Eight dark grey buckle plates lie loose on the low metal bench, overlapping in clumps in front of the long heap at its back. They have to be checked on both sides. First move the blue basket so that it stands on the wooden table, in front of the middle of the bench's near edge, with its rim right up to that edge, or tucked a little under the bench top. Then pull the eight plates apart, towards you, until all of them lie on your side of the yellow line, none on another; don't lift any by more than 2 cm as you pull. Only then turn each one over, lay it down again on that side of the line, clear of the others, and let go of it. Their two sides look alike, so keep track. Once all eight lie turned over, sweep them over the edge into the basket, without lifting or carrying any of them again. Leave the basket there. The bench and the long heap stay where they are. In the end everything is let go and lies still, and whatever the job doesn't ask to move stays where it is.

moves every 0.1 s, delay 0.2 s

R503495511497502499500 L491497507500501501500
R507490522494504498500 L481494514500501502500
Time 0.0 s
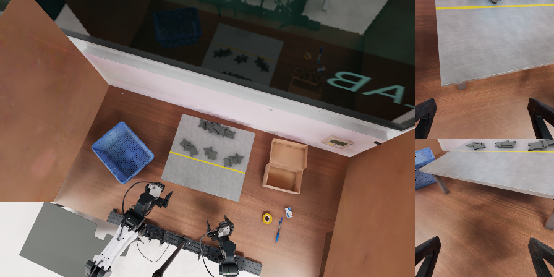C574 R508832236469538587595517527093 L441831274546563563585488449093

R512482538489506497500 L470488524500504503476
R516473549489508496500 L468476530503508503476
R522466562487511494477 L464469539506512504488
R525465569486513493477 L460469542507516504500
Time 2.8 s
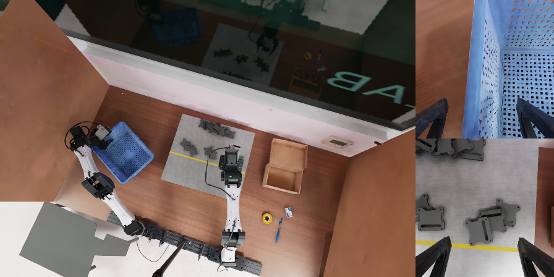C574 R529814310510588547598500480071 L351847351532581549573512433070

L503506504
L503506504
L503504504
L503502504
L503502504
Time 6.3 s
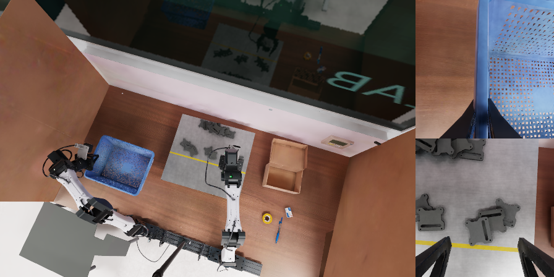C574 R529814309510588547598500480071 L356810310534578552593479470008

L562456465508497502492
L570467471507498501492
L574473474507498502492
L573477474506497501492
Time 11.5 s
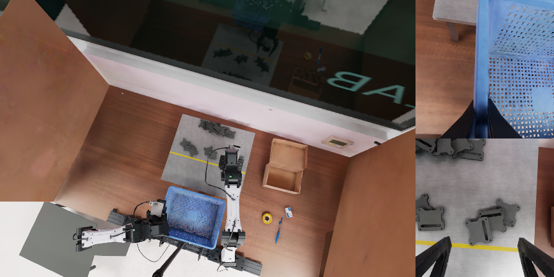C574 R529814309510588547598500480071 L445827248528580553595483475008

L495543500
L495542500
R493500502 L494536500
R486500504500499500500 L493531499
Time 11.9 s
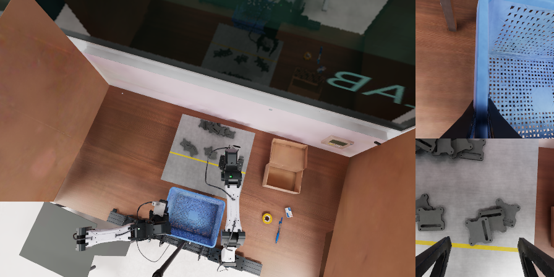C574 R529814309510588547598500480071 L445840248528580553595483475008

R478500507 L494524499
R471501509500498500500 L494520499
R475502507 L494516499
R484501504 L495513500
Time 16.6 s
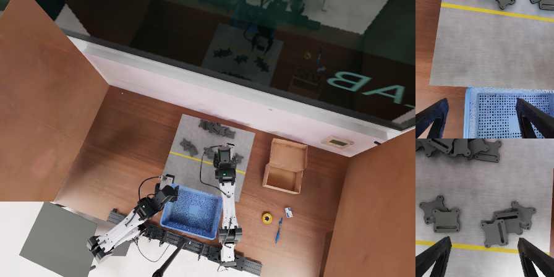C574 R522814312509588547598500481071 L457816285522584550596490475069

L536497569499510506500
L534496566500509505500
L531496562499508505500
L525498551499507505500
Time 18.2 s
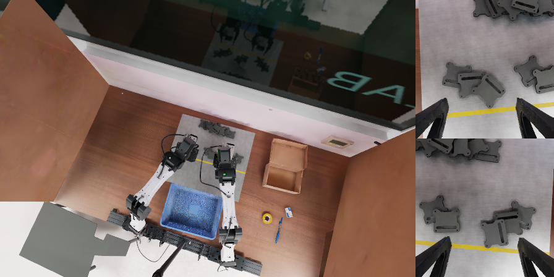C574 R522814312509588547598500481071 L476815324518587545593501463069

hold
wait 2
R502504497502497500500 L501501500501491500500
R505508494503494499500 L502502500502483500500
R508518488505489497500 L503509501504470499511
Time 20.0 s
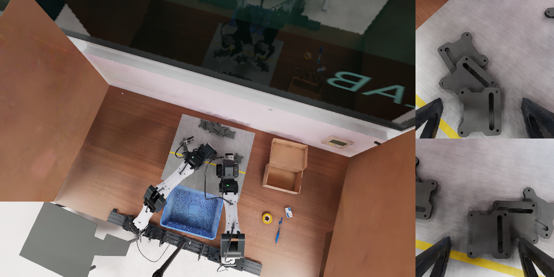C574 R525833307504581559600495500071 L477834326478583551591498542080

R502508498 L500504495502499503500
R502508498 L500504495502500503500
R502507498 L500504495502500503500
R501507498 L500504495502500503500
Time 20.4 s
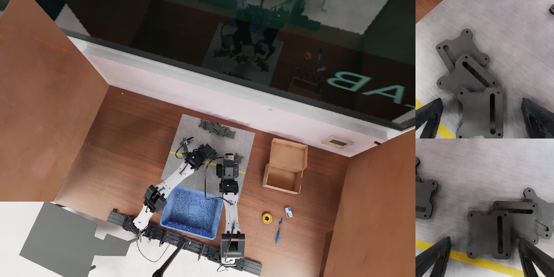C574 R525833307503581559600496501071 L477834327478583552591498542080

R501507498 L500504494501500503500
R501507498 L500504494
R501507498 L500504494
R501506498 L500504495
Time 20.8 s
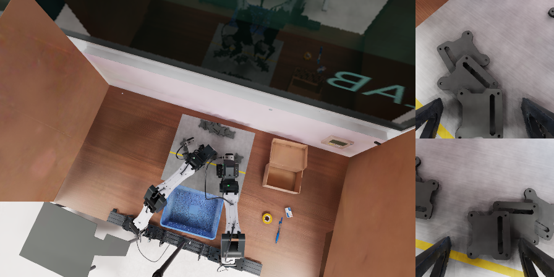C574 R525833307503581559600496501071 L477834327475581554590499543080

R501506498 L500504495
R501506498 L501503496
R501506498 L501503496
R501506498498500500460 L501503496498501500460
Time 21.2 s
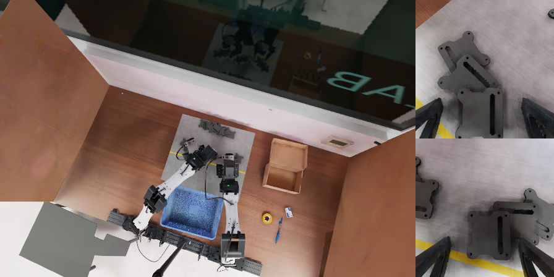C574 R525833307503581559600496501071 L477834327475580554590499543080

R501506498498500500460 L501503496498501500460
R502505499498501499460 L499503498498501500460
R503505499498501499460 L497503499498500501460
R504505499498501499460 L497503500498500501460
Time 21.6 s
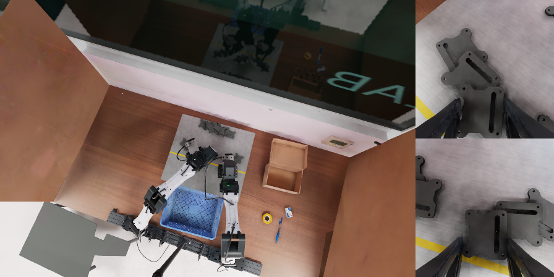C574 R524834307501581559600497502045 L478834326476580555590498543041

R504505499498501499460 L497503500498500501460
R503505499 L498503500499500501460
R503486499 L498488500
R503468499 L497474500
R499465497 L498473496
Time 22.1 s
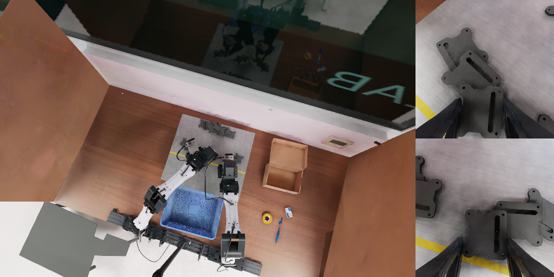C574 R524834306501582558600497503045 L477834325475581553591500542041

R494465500506502499490 L503474498505500496490
R484467491509502500490 L497479483505507496490
R475467478508503501490 L492478468505513495490
R464471466508504504490 L487476453503528494490
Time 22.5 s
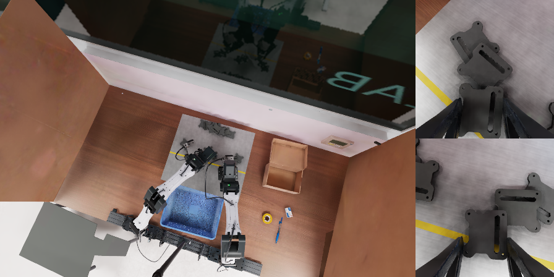C574 R525833301503586551600495503045 L475834320474583549591505540041

R459473463508505506490 L488479449502540494490
R460476461508506507490 L487481447501551496490
R460478462508507508490 L490483448501557496490
R465478468508508508490 L494485456500555497490
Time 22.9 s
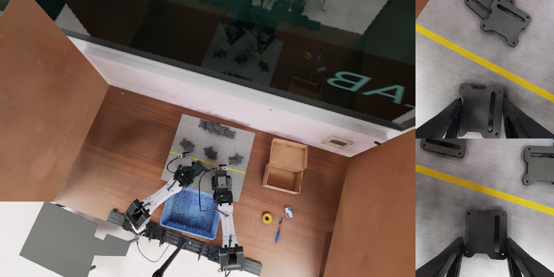C574 R513833285502587549600496503045 L469833301497586552600498508041

R469478473508508508490 L498486464501550497490
R480483485507508507490 L502490483503534497490
R487488494507507506490 L506495495504521497490
R492494501507505504490 L507497505505510496490
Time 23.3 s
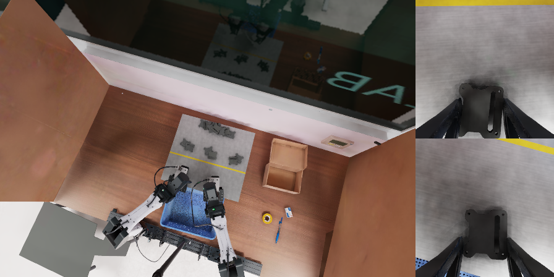C574 R504833273500587549600500500045 L465834285524588541591495459041

R493500503506503504490 L504499508505504496490
R494499503505502503490 L501499507503501497490
R494498501503502503490 L500499506
R494498500501502503490 L500499506
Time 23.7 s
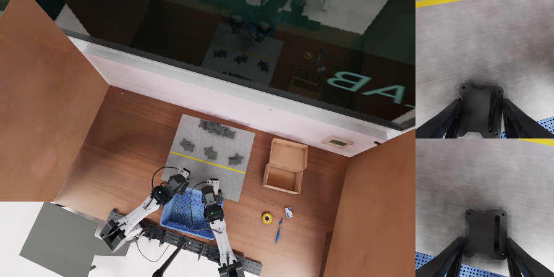C574 R504834273501584554600502496045 L467834285530586542586495450041

R494498500501502503490 L500499506
R494498500501501503490 L500499506
R494498500501501503490 L500498506
R494498500501501503490 L500499506
R494498500501501503490 L500498506
R494478500501502503520 L500483506501498499523
R494459500501501503520 L500467506501498499523
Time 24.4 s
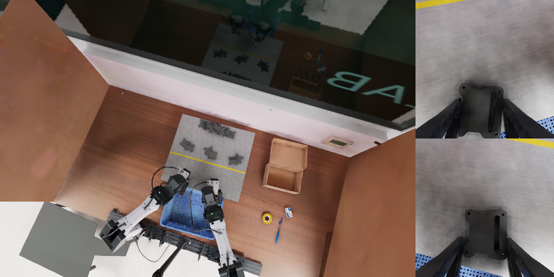C574 R504834273501584554600501496045 L467834285529586541586495450042

R493443504503501504518 L502452508502498498520
R490430514509502505500 L507439515506498495500
R489435521512502506500 L510441523509497493500
R490448522511502506500 L509452525509496493500
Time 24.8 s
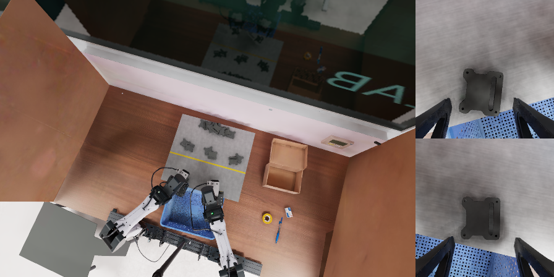C574 R505827270503589546600499496064 L465829282525590536586496449063

R492463534510503505500 L506467539509494495500
R494472547509504504500 L506475553509492497500
R495476562509505503521 L506480570509489499522
R499475572510507503521 L508479580511488499522
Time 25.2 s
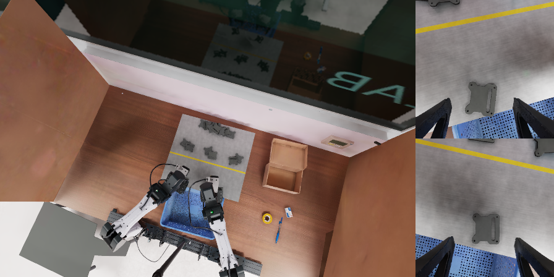C574 R503821279503587548600500495069 L466822291525589539588495453069

R501473578511508503510 L508477584513488499510
R502471578511508502500 L505477584514488500500
R502473570510508501500 L503480574514489500500
R502474563510507501500 L501483566513489500500
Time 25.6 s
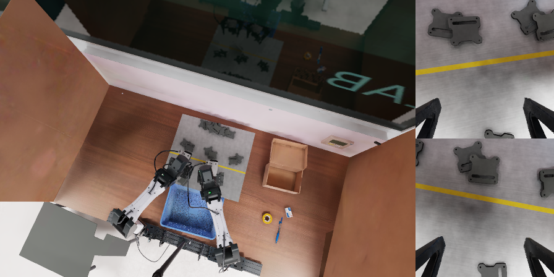C574 R503821299505587549600500490084 L469823310521588543592498460084

R502480545510506502500 L498489546511492500500
R501485531510505503500 L498494533510494499500
R501488519510504503500 L496496523509495499500
R499490516510504503500 L494502518507496500500
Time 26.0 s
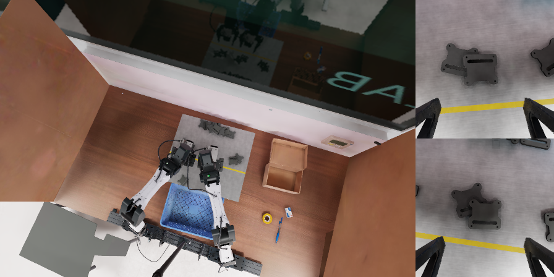C574 R504824314508586551599498487084 L471825322518585550594500465084

R499496509507504502500 L492507514505496501500
R500498506506504502500 L493506515505496501500
R499496507507503502500 L493508515506495500500
R499495507507503503500 L494511516506495500500
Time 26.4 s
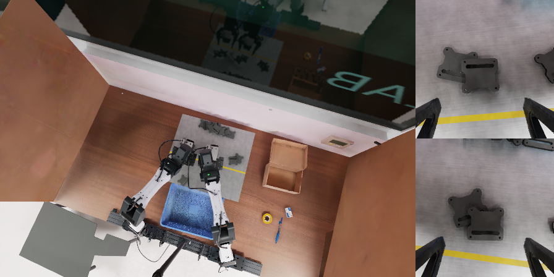C574 R504829315509585552599499486084 L471829322519584550594500465084

R499497507507503503500 L493512514505495501500
R499499507507503503500 L493509515505496501500
R499498507507503503500 L494502515505496501500
R499500504505503502500 L493499514504496501500
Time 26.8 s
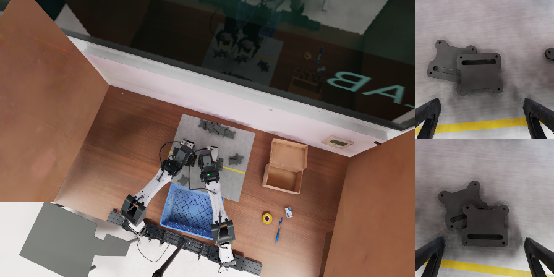C574 R504834316508584554599499486084 L471834323519584552594500465084

R500499502503503502500 L492499513503496501500
R499499501501502502500 L492499513503496502500
R498499501501502502500 L492499513504496501500
R498499502501502502500 L493498513504496501500
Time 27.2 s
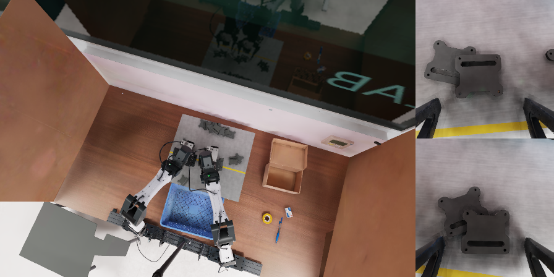C574 R504834317509582556599500485084 L471834323519583552594500465084

R498499501501502502500 L493499512503496502500
R498499501501502502500 L495499508502497502500
R498499501501502502500 L496499507502497502500
R498499501501502502500 L497499506501498501500
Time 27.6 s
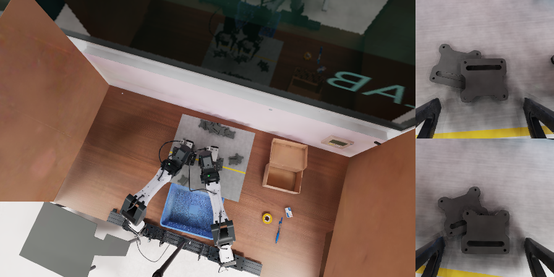C574 R504834317509582556599500485084 L470834325518582554594501467084

R498499501501502502500 L498499505
R498499501501502502500 L499500503
R498499501501502502500
R498499501501502502500
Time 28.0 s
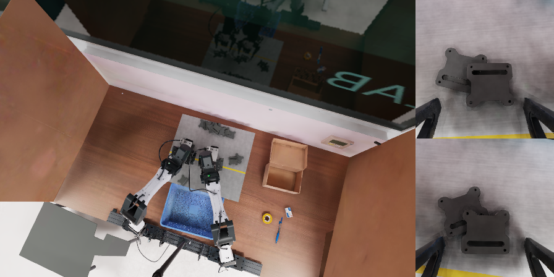C574 R504834317509582556599500485084 L469834326516582555595502469084

R498499501501502502500
R498499501501502502460 L501484499
R498499501501502502460 L501468499
R498482501501502503460 L502454500
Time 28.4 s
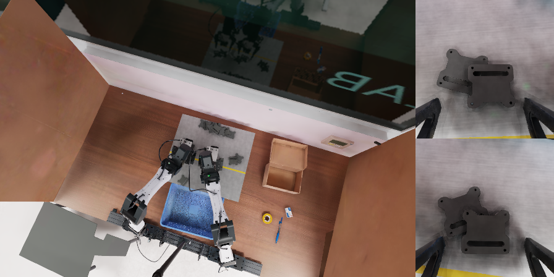C574 R504834317509582557599500485064 L469834326516583554595503469084

R498465501501502503460 L507443503504501496500
R495462500502502503460 L511454503505501495500
R491462504507502504460 L513469502505501495500
R485467498509500504490 L514482499503501495500
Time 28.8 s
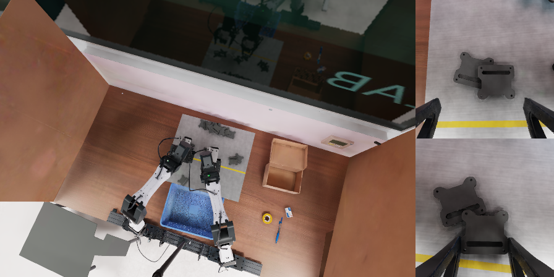C574 R505832313510586550599497485049 L468824327512584553595505470084

R481468490509498504490 L517488497502501496500
R477468479508487504490 L516494497502501495500
R472465473509475504490 L515499496502501495500
R468466470508460504490 L515504495502502495500
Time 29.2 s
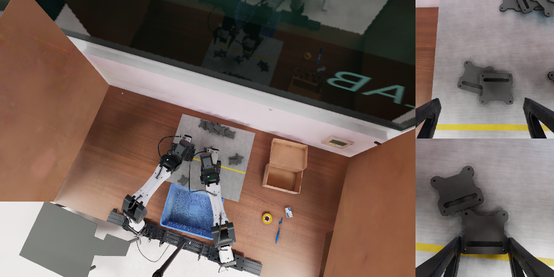C574 R503834307508587549599497490049 L468824329511583554596506472084

R466469468507449504490 L513512491500502496500
R464471468506440504490 L512515489499503497500
R464473469506435504490 L512514489499503497500
R467473470507434504490 L512513490500503497500
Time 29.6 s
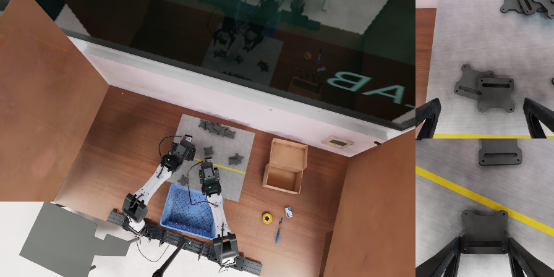C574 R496834294483589543593500537049 L468829329512582555596505473084

R467473471508433505490 L513513490500503496500
R468473475508439506490 L512511490500503497500
R469472483509445507490 L512508489499503497500
R475479498511460508490 L512502490499503497500
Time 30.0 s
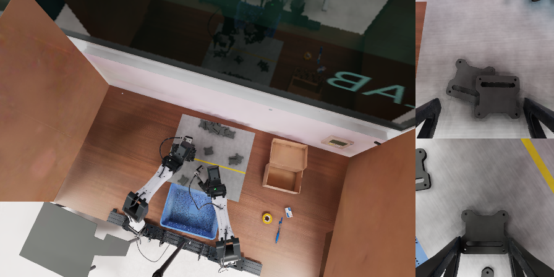C574 R491833280461590518555507583049 L468834330512582556596505473084

R481485506512473508490 L512502489499503497500
R486492509511485507490 L512502489499503497500
R489498510509492506490 L511502488499503497500
R491498508506496505490 L511502488498503498500
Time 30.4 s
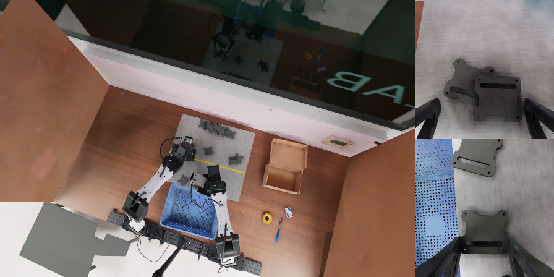C574 R487834278453588511529503596049 L469834330512581557596504473084

R494497504503498503490 L511502488498503498500
R495496503 L510502488498503498500
R495496503 L509502489498503498500
R494496503 L507502489498504498500
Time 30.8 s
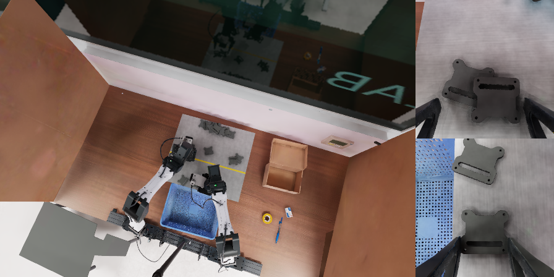C574 R487834279452587513527501596049 L469834330512581557596504474084

R494496503 L507502490498504499500
R495496503 L506501492498503499500
R496496503 L505501493498503499500
R497496502 L504501494498503499500
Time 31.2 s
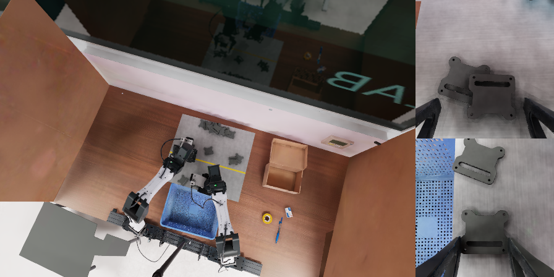C574 R487834280452586513527501596049 L470834329513581558596503474084

R497497502 L504501494498503499500
R498497502 L504501494498503499500
R499497501 L504501494498503500500
R499497501 L503501496
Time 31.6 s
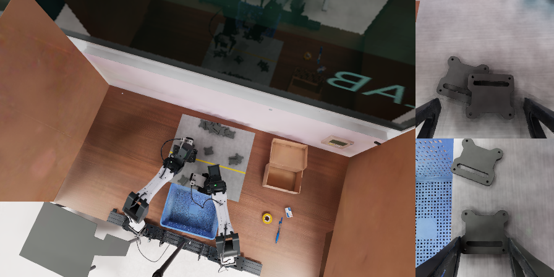C574 R486834280451586513527501596049 L471834328514581557596503473084

R499497501 L502500497
R499497501 L502500498
R499497501 L501500498
R499497501 L501500498
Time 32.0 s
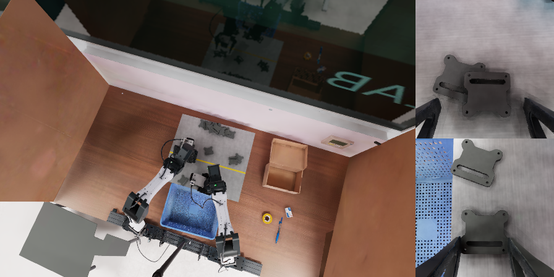C574 R486834280451586513528501596049 L471834328514581557596502472084

R500497501 L501500498
R500497501 L501500498
R500497501 L501500498
R500497501
R500498501
R500498501
R500498501
R500498501
R500494501501500501516 L501500499500501500460
R500491501501500501516 L501500499500501500460
R500479501501500500514 L496486501500500501460
R500468500 L492473504501498502460
R503468502501502500500 L490471502502498501460
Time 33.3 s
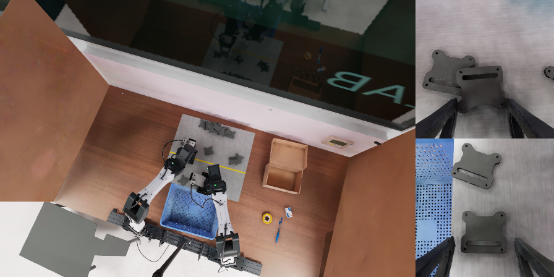C574 R486832280450586513527502596063 L474834326517582555595500469049

R506475502502504500500 L491470503505497499460
R518478500501513500500 L488471497506499497490
R528474499501520500500 L483473490506500497490
R544467500502531500500 L479474483506511496490
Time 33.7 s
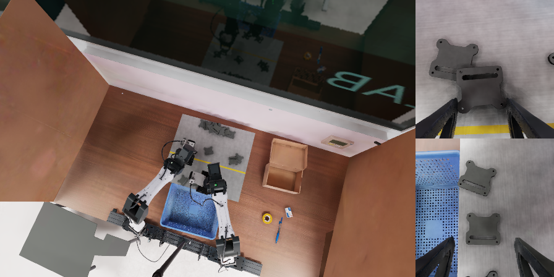C574 R487823281450585515532501595063 L470834321514586549595503468049

R555468499501538500500 L476474482506521495490
R563480499499544500500 L474476480505535495490
R567490498498548500500 L473478480504545494490
R570500498497550501500 L477480477504555493490
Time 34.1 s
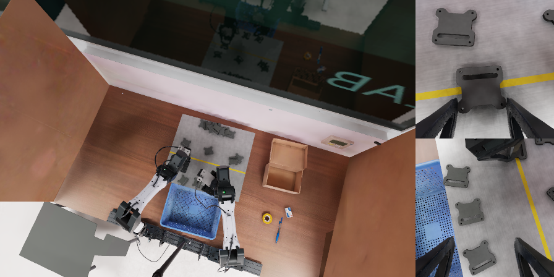C574 R500812283456583534559498581063 L463833311523587543587501451049

R571504497497552501500 L479482472504563493490
R570505496497551501500 L483482473506567491490
R568505495497550501500 L485481476508568489490
R562505495498546501500 L489481484510564488490
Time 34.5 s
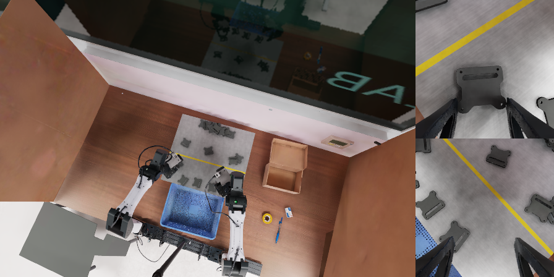C574 R523811285479582553592500538063 L451833297546588509542487410049

R557504495498542501500 L491483494512560487490
R544504493498533500500 L493485503514548488490
R534503494499526499500 L494488511516537488490
R523503494499517498500 L495496516515522491490
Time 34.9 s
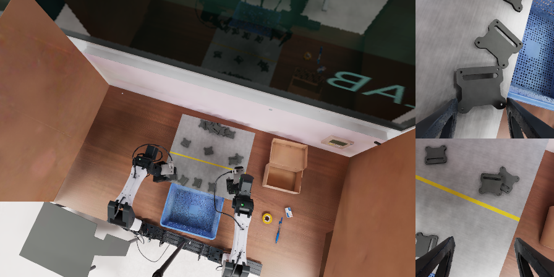C574 R536812285496583556600502505063 L447832287550583477491479403049

R516503493499511498500 L497503518513511494490
R513503493499507498500 L497503518510504496490
R511503493499505498500 L497503515507500497490
R510503494499505498500 L496502513504499498490
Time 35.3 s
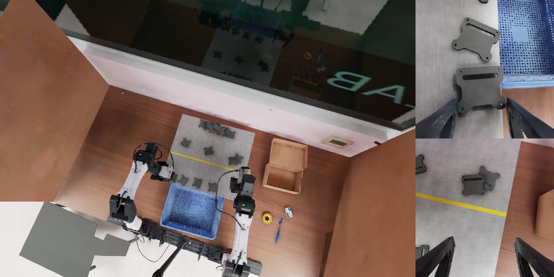C574 R539812286501582557600503495064 L447833287551582474470488405049

R509503494499504497500 L496501512503498499490
R507502495499503498500 L495501513503497499490
R505500496 L495501513503497499490
R503499498 L495501512503497499490
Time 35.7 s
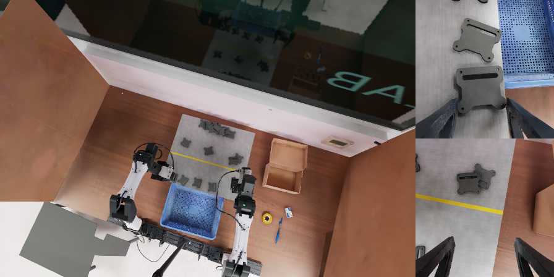C574 R541813285503583556600501492064 L447834287552582474468490406049

L495501512503497500490
L496501510502497500490
L497500508
L497500506
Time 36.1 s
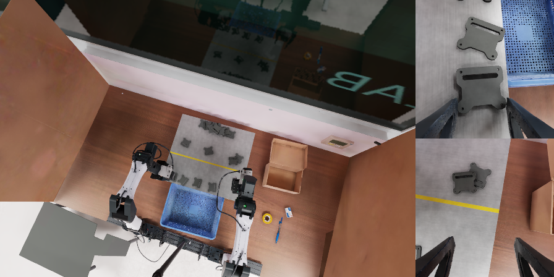C574 R542812284505583556600501491064 L447834289553581476470491405049

L497500505
L498500505
L498500504
L498500503
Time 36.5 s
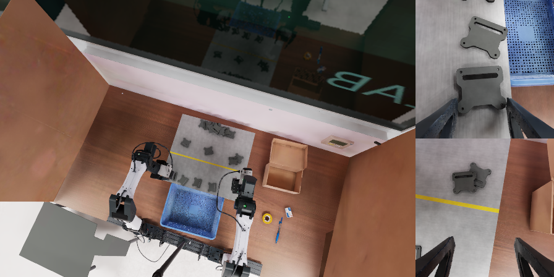C574 R542812284505583556600501491064 L446834290554581476471492405049

L498500502
L499500501
L499500501
hold
